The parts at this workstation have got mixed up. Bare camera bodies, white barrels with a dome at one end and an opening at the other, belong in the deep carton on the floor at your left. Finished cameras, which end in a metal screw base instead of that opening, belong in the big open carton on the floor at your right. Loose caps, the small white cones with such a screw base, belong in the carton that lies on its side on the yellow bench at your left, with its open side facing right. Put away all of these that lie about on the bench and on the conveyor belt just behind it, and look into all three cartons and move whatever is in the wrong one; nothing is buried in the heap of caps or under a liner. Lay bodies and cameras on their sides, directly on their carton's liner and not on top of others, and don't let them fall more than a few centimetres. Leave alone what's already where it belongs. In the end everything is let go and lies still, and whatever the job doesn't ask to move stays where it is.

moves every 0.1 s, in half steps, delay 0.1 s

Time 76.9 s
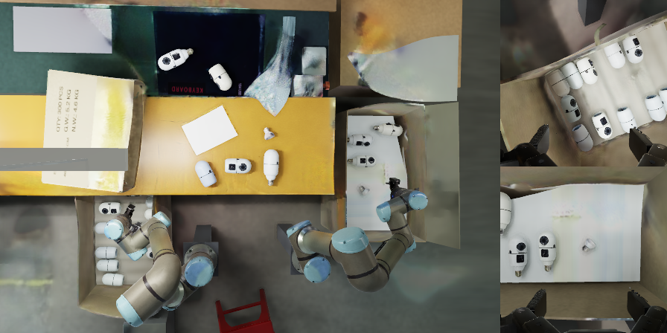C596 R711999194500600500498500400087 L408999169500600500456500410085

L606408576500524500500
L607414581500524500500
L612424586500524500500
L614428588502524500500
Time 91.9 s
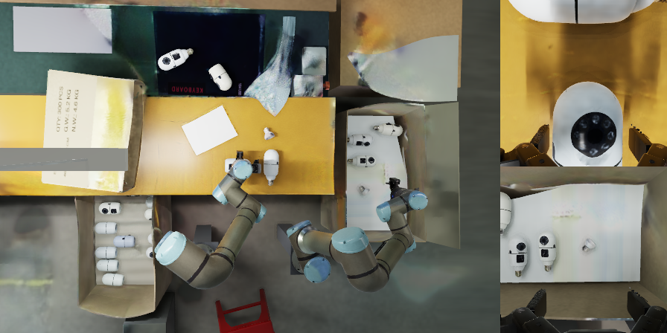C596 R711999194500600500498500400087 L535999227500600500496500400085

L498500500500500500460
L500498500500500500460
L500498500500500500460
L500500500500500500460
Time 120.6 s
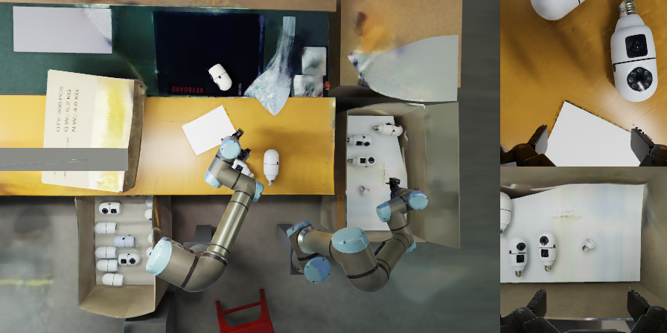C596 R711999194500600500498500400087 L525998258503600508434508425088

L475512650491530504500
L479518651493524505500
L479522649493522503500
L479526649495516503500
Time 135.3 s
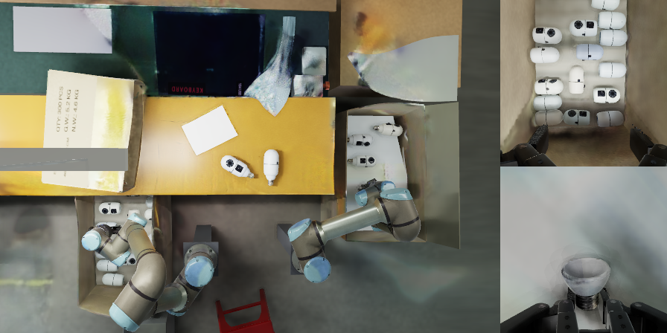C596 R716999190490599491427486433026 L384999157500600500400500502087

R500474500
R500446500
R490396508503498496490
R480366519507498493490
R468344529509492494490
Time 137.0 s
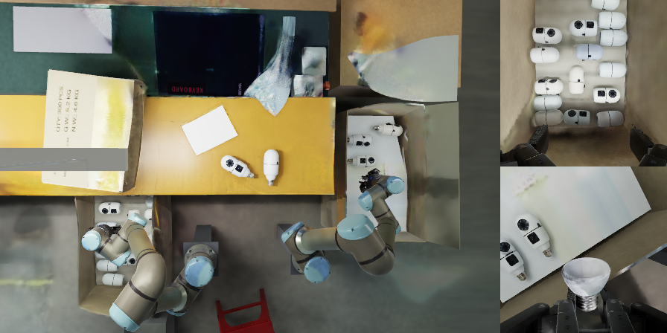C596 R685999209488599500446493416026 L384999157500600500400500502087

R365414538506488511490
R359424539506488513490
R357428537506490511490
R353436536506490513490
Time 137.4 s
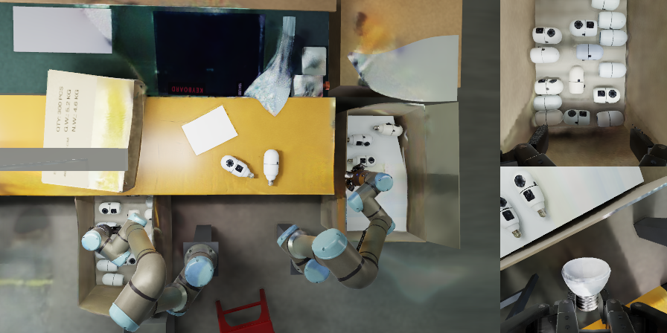C596 R661999216480598503453493412026 L384999157500600500400500502087

R351440536506490513490
R347446535506490513490
R347450535508490514490
R345454535508490514490
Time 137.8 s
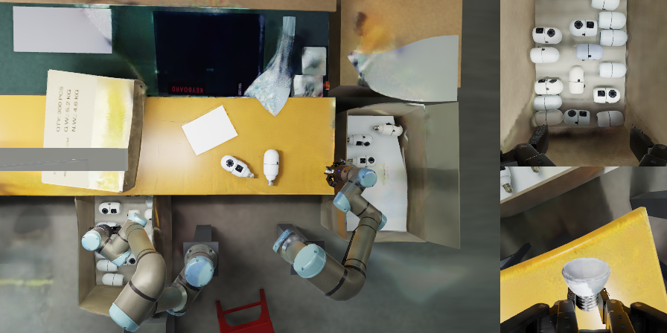C596 R634999222472596505459493409026 L384999157500600500400500502087

R345456535508490514490
R344458532506492513490
R344460532508492514490
R342464532508492514490
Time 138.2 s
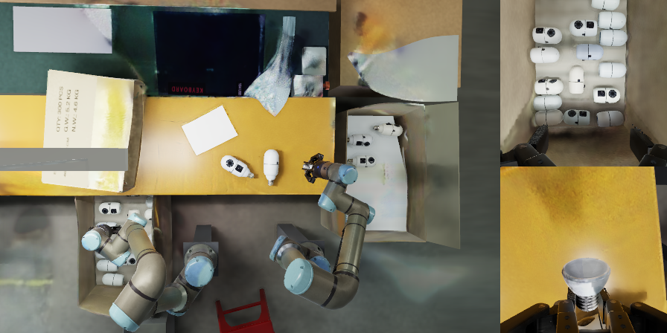C596 R606999228464593508465494407026 L384999157500600500400500502087

R343464534508492514490
R343464534506492513490
R343466534506492513490
R342466532508492514490
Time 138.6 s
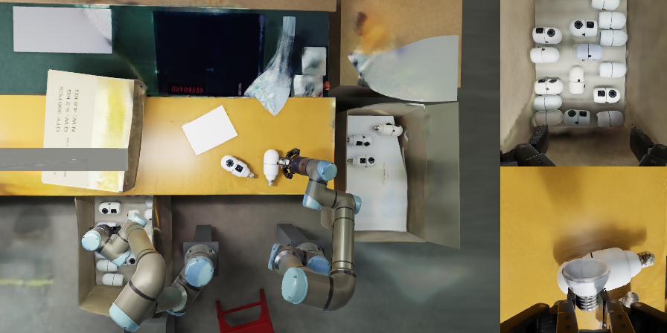C596 R578999234456589510470495405026 L384999157500600500400500502087

R342468532508492514490
R342470532508492514490
R341472534508492512490
R342476532508492512490
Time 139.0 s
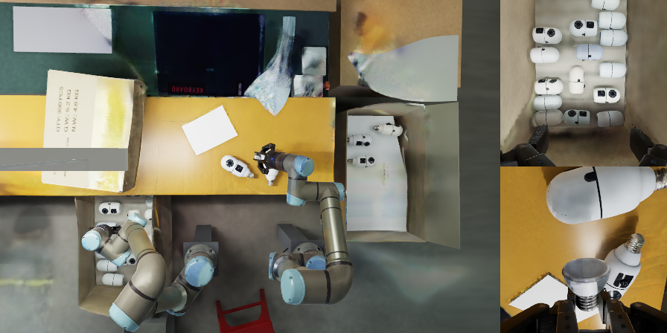C596 R549995240448585512475498403026 L384999157500600500400500502087

R340476532508492512490
R340480532508494514490
R339482534508494514490
R339488534508494512490
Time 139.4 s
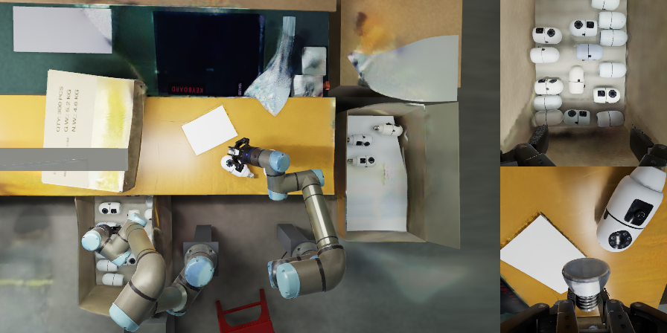C596 R521990247441580514479501402026 L384999157500600500400500502087

R339488534508492512490
R340494532508492512490
R342498532508494512490
R371504525507496507490
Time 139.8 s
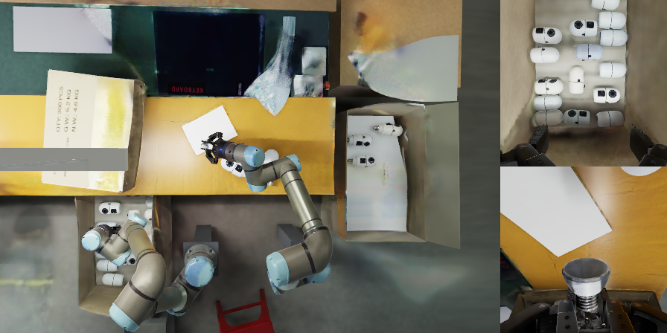C596 R492988253435574515483505402026 L384999157500600500400500502087

R403504519505496505490
R453504510
R479502502
hold
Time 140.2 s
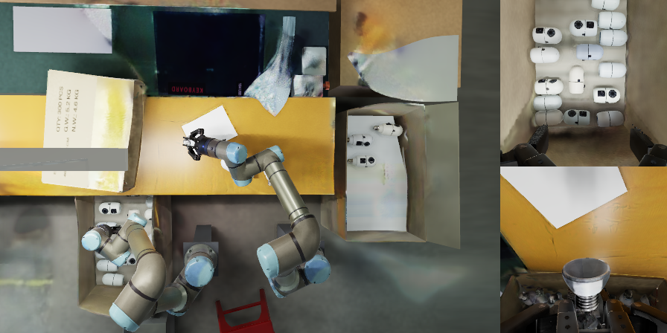C596 R477989256432572516485508401026 L384999157500600500400500502087

hold
R473504505502500502490
R445506510503498505490
R394516523505496505490
R366526530507496507490
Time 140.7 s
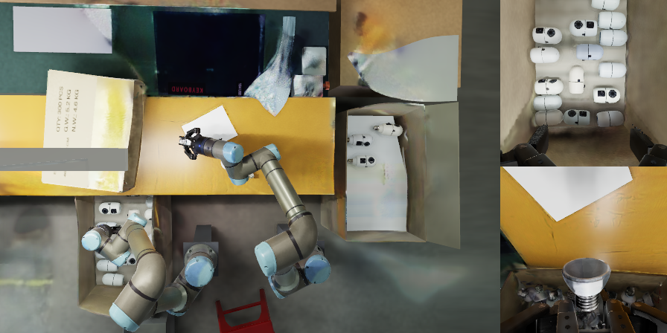C596 R470989258431570517485509402026 L384999157500600500400500502087

R345542535507496507490
R350554533507496507490
R351560534507494505490
R353564536507496505490
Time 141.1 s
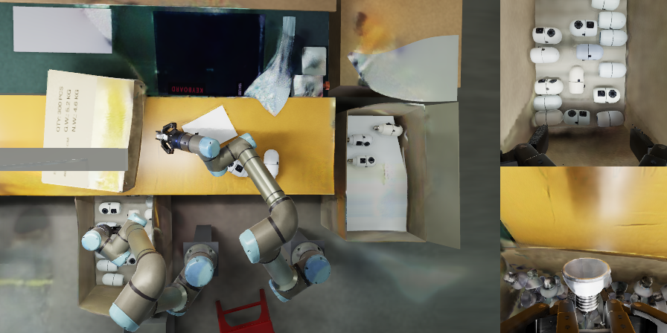C596 R444996264427566518487513402026 L384999157500600500400500502087

R353566536508496503490
R353566534508496503490
R371566527506496503490
R390566525
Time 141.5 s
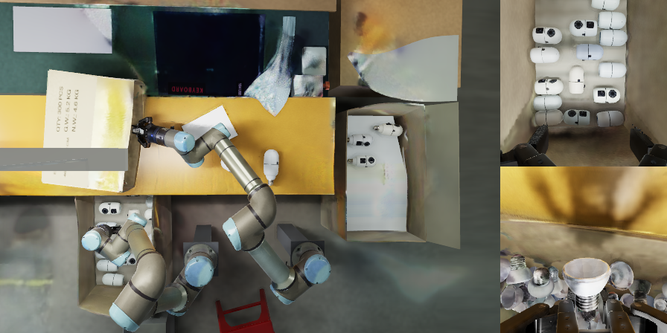C596 R418999271425563519489517402026 L384999157500600500400500502087

R430552516
R456536508
R484518499
R490510498
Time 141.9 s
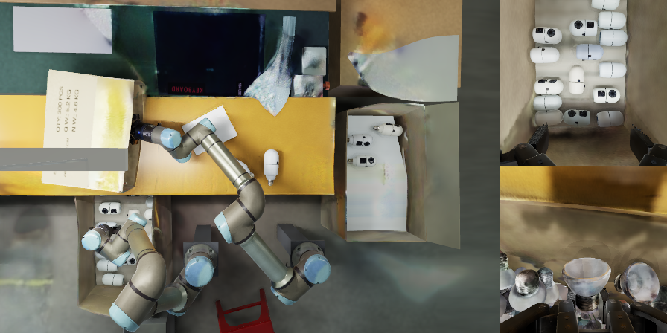C596 R406999274425563519490518402026 L384999157500600500400500502087

R496506497500500500514
R496504497500500500512
R498504498500500500512
R498502498500500500505
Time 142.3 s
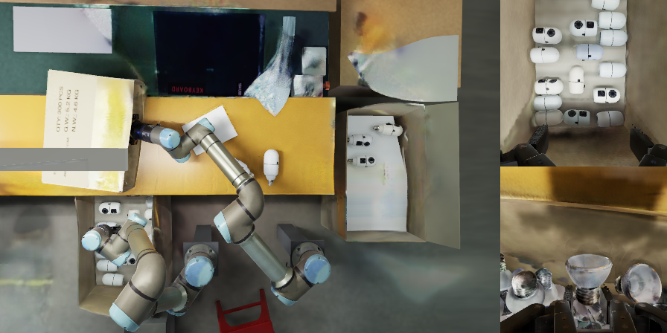C596 R405999274425563520490518402036 L384999157500600500400500502087

hold
hold
hold
hold
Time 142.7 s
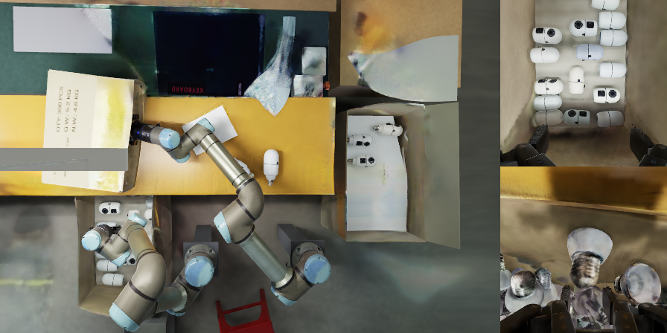C596 R405999274425563520490518402038 L384999157500600500400500502087

R519486495
R536470490
R579442480500500500505
R604424476500500498505
R633436461495502493524
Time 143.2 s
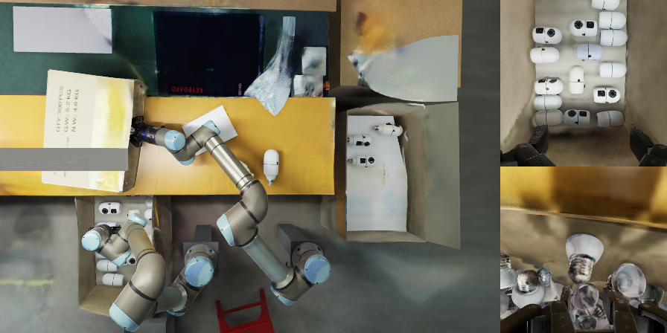C596 R413999271425563519490518402041 L384999157500600500400500502087

R636454456492506488520
R645474451487508483532
R645478451487510481520
R647486450484512479521
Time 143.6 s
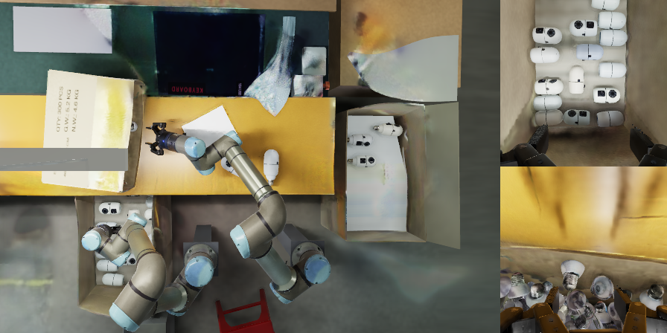C596 R438999263431570517488512402068 L384999157500600500400500502087

R646490447482514474510
R645494449481514472510
R645494449481516470500
R647496450481518468500
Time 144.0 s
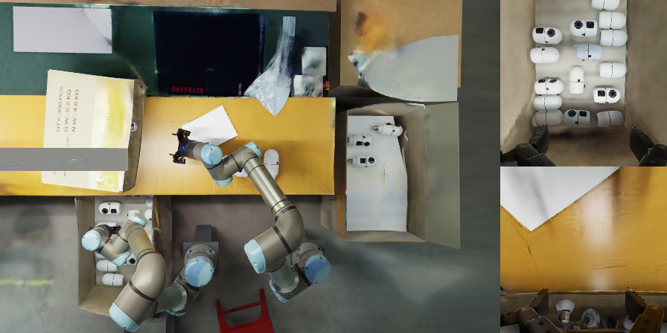C596 R464999253445582514481503402085 L384999157500600500400500502087

R648498448482520466500
R648498448482520466500
R648500448484522467500
R648498448484522465500
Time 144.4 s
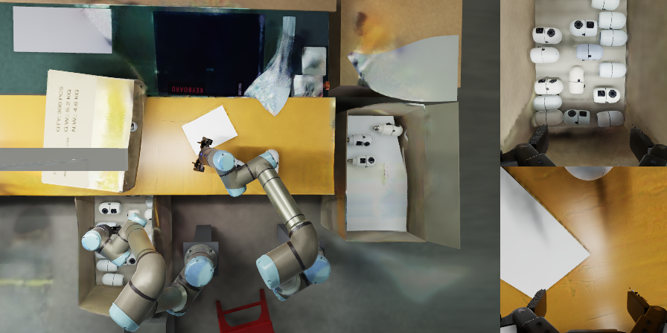C596 R491999243465593509469497405087 L384999157500600500400500502087

R648500448486522463500
R645500449486522463500
R644500449488522465500
R615498460491518472500
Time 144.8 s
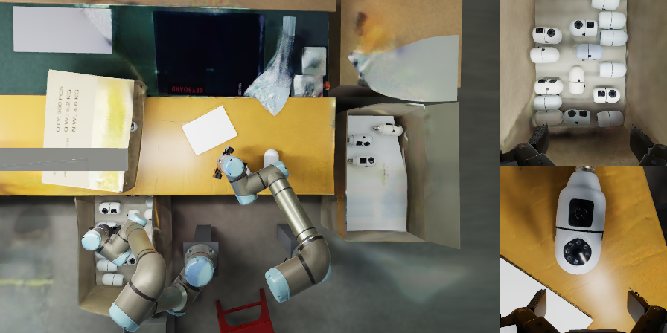C596 R517999233488599503456497410087 L384999157500600500400500502087

R587498471496514479500
R543498488498506489500
R519498495
hold
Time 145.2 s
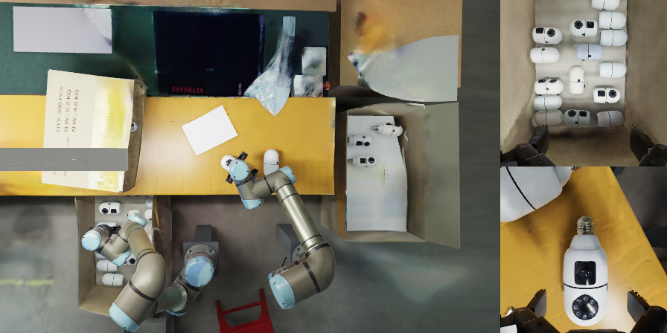C596 R531999228501600500449500414087 L384999157500600500400500502087

R500496502
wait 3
R496524499
R492552499
R492584497
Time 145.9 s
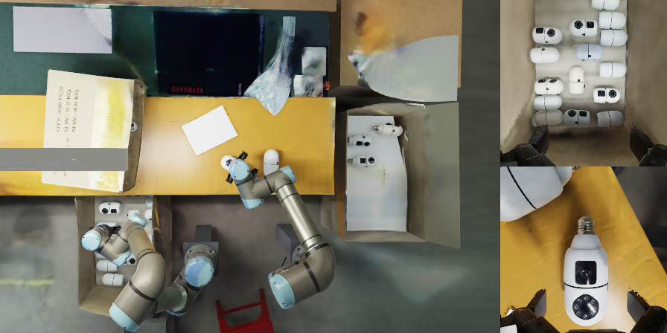C596 R531999228500600500449500414087 L384999157500600500400500502087

R495594495
R499578496
R499556496
R500528498
